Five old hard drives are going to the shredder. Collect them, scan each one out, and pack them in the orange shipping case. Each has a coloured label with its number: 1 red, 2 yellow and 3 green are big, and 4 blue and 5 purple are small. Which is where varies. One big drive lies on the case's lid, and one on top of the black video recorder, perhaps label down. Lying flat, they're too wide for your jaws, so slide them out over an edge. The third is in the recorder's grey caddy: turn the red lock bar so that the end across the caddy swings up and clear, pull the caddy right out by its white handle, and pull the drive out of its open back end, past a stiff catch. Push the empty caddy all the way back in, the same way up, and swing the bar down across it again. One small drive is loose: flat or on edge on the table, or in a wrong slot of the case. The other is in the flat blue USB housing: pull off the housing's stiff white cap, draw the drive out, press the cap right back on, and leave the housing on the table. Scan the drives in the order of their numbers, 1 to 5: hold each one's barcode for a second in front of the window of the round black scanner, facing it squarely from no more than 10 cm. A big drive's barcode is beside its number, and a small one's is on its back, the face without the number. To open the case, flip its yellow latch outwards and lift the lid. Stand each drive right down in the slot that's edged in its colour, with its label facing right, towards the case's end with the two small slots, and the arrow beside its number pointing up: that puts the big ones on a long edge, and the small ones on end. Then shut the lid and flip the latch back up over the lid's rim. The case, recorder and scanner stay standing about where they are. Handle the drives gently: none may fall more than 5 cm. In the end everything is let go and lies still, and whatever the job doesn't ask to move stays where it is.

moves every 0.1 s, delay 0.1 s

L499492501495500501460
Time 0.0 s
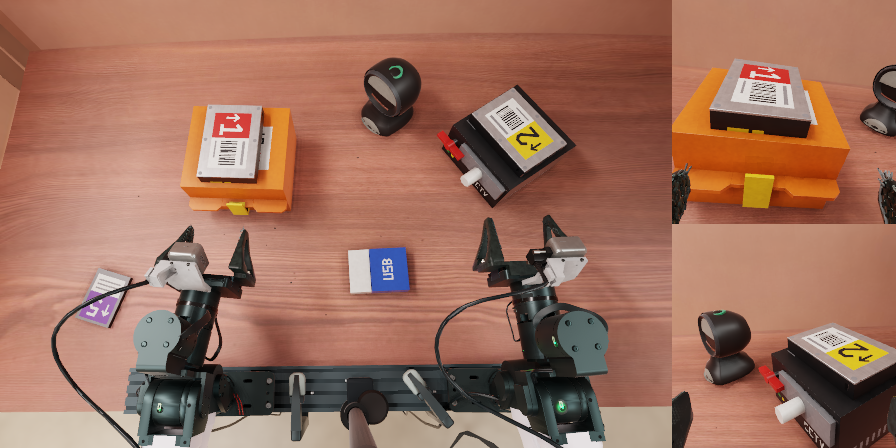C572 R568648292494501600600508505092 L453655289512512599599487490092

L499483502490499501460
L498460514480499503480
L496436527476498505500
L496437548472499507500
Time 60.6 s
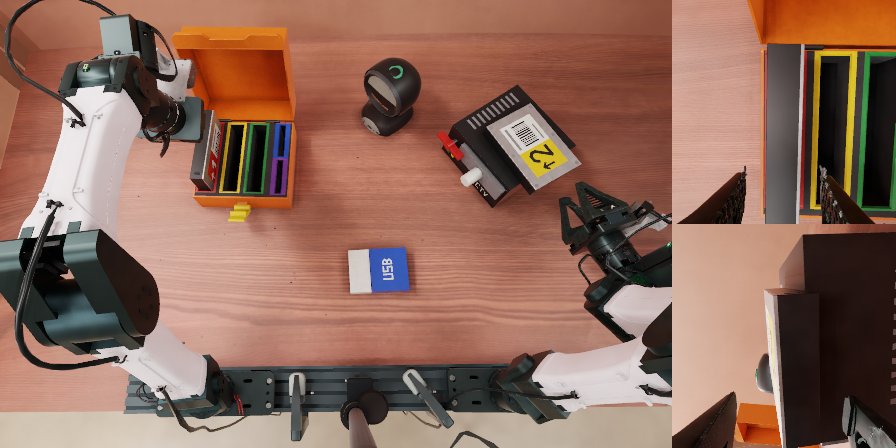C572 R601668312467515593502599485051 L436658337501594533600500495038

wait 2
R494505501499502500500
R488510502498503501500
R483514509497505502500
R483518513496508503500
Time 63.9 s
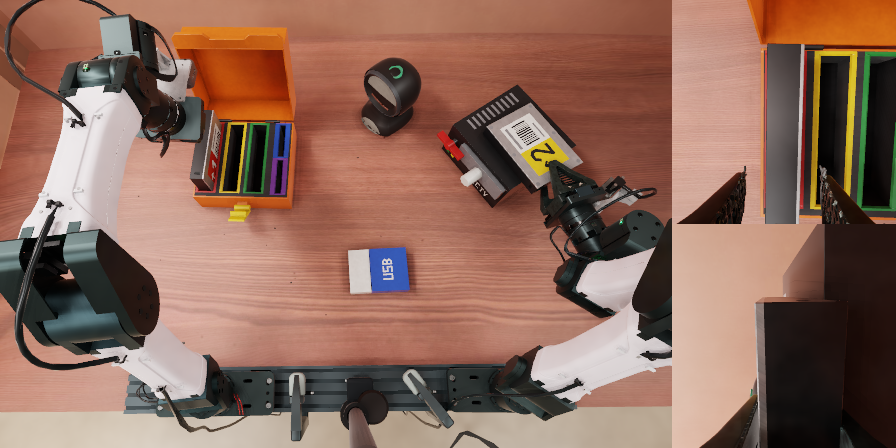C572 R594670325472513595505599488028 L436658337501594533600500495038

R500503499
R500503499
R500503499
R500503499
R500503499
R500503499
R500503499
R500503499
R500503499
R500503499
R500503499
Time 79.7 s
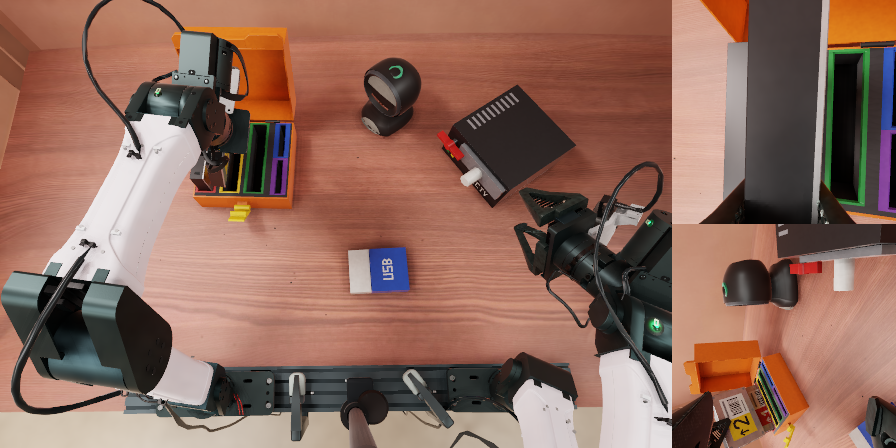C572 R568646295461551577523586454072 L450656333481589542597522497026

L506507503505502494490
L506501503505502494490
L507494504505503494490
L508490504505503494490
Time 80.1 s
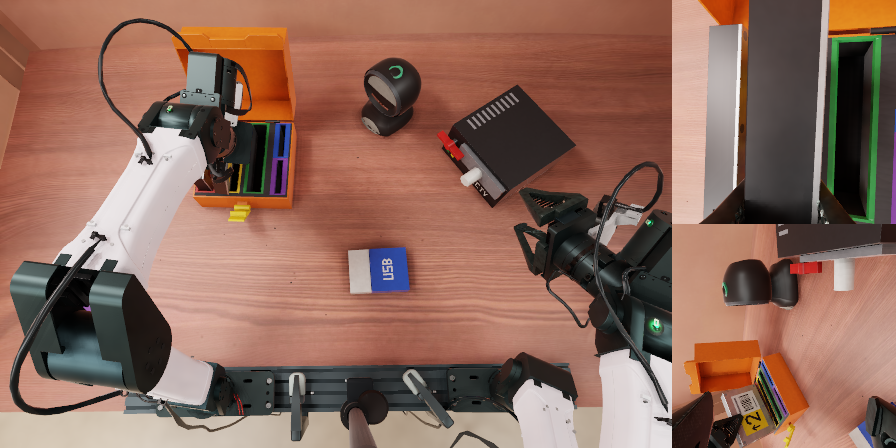C572 R568646295461551577523586454072 L449662332481589542597522497026

L508487505506503494490
L509486505506503494490
L509486504505503494490
L509485505505503494490
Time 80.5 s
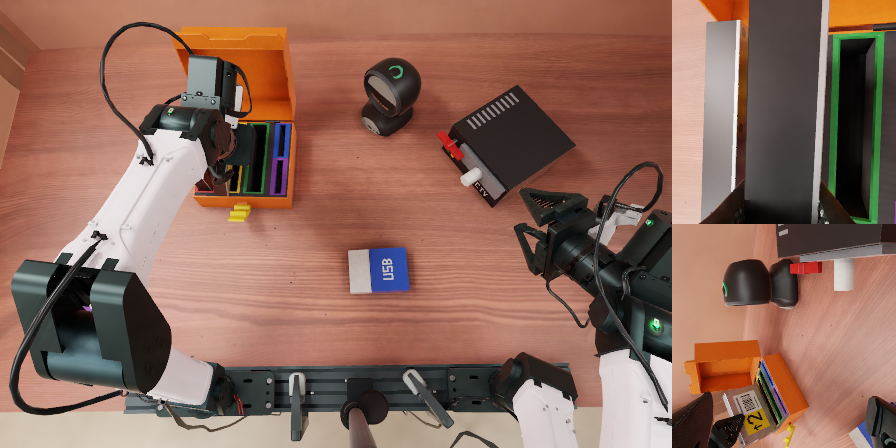C572 R568646295461551577523586454072 L449663332481589542597522497026

L509485505505502494490
L508486504505502495490
L506489504504501496490
L504493503502501498490
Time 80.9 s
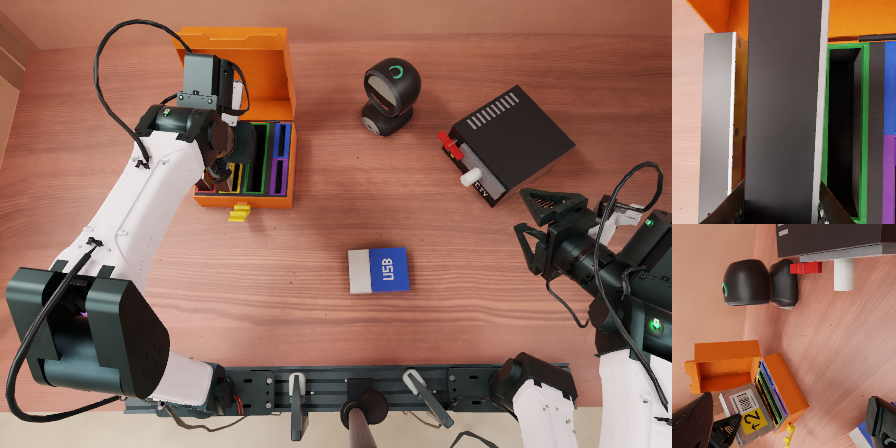C572 R568646295461551577523586454072 L451660333485588546598518496026

L502498502
L501498502
L500498502
L500498502
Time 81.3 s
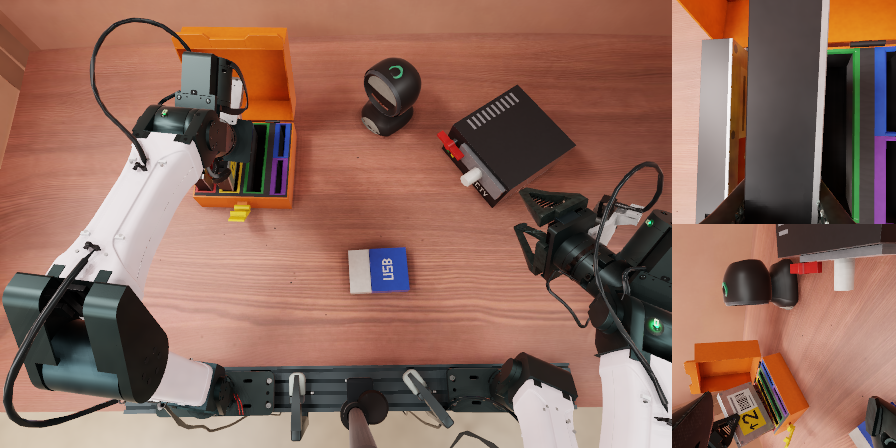C572 R568646295461551577523586454072 L451659333487588546598518495026

L500499503
L500501503501499500490
L499504504502498500490
L499508505502498499490
L499510503501498499490
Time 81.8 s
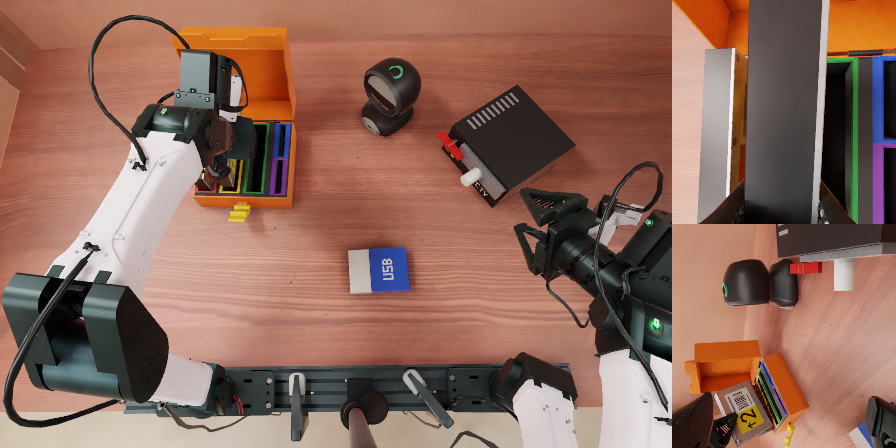C572 R568646295461551577523586454072 L451658335487586550598517496026

L498516499
L498520497498497500490
L498522495497497500490
L497526492495498500490
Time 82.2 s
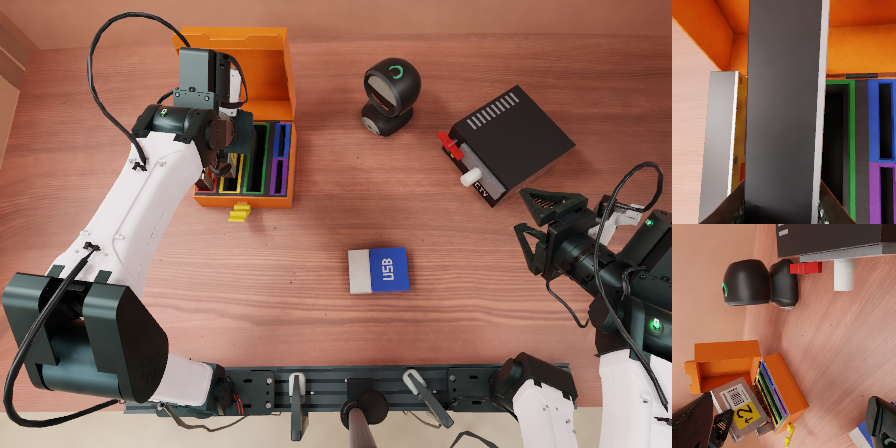C572 R568646295461551577523586454072 L451657337487584553599517497026

L497527492495498500490
L498526493495498500490
L498526492495498501490
L498526493495499501490
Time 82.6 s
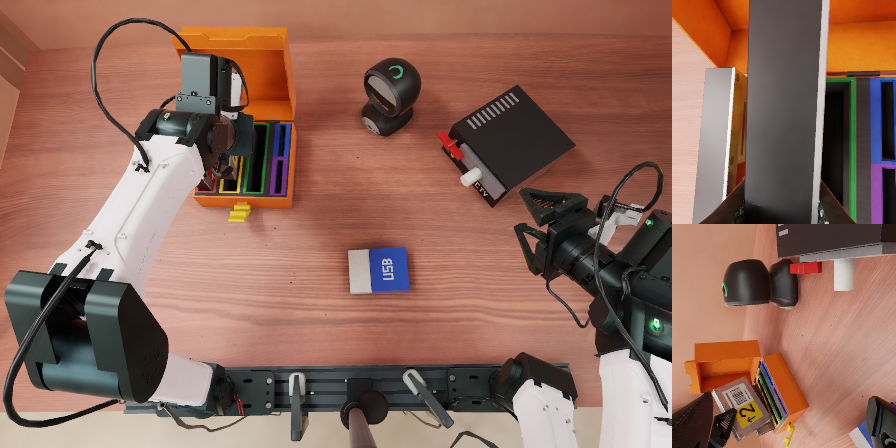C572 R568646295461551577523586454072 L451659337487584553599517497026

L498525492494499501490
L498523492494499501490
L498523492494498501490
L498523492494498501490
L498522492494498501490
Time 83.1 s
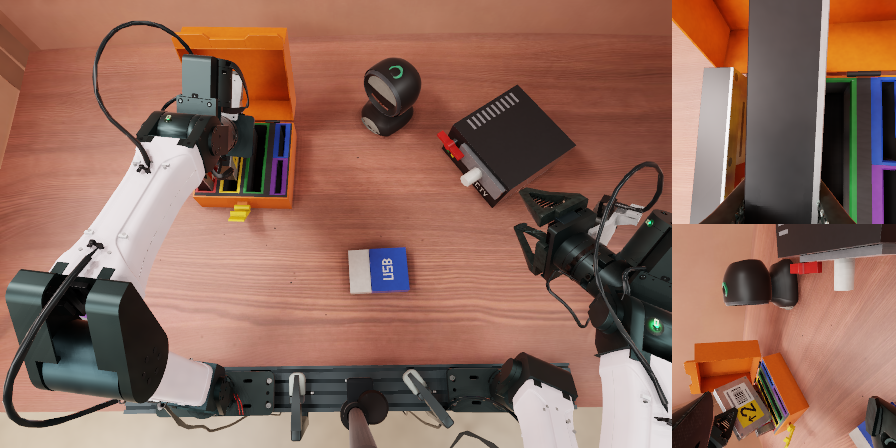C572 R568646295461551577523586454072 L451660337487584553599517497026

L498520494495499501490
L498513496497499500490
L499508497
L500503499
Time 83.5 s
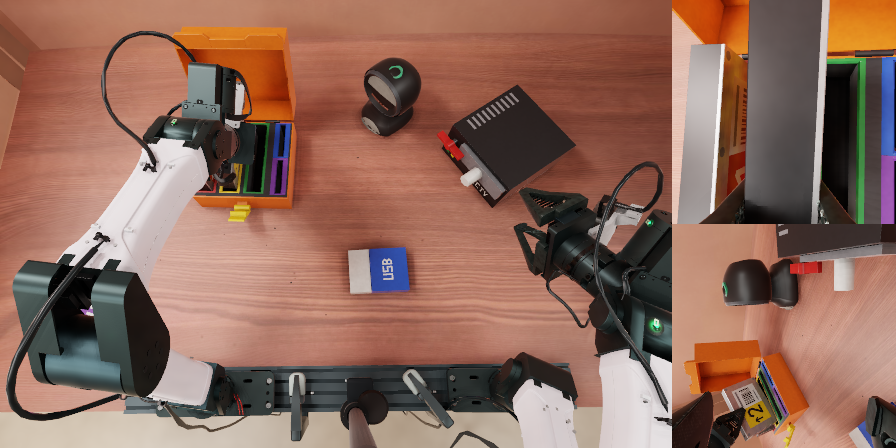C572 R568646295461551577523586454072 L451665335486586549598517498026

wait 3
L501497502
L500495504501500497490
L500492505501500496490
L501491505501500497490
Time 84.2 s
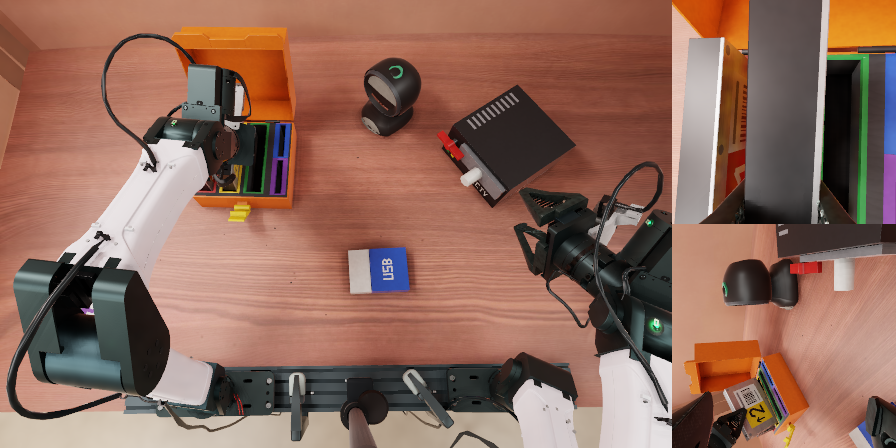C572 R568646295461551577523586454072 L450665335487586548599516499026

L500492504499501494490
L499493503497501490490
L499491505499500491490
L501493505499501492490
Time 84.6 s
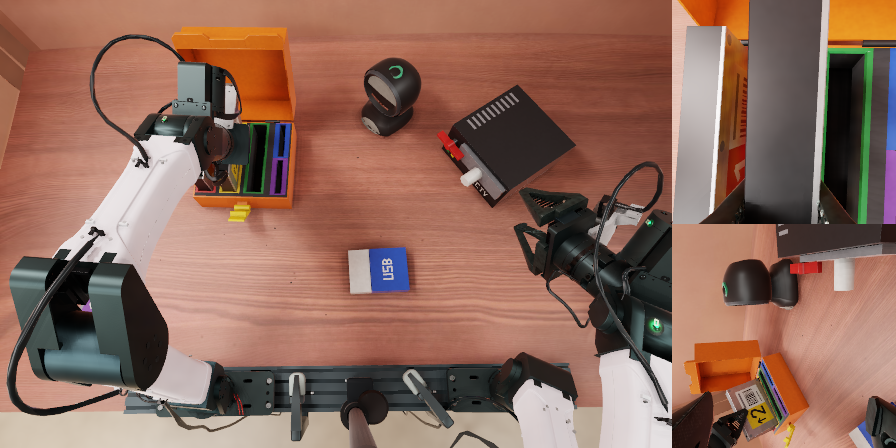C572 R568646295461551577523586454072 L449666335492589545600509500026

L502496505498502493490
L501496506498502494490
L501498506498502494490
L501500507497502495490
